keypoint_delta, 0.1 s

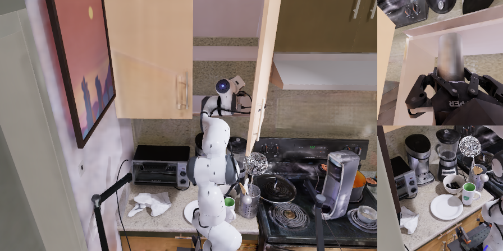R 268 684 1580, 31 48 82, -94 2 35, 76. Camera 1397, 0 49 87, 100 0 0

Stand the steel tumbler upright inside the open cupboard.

R510493538461497517536492490
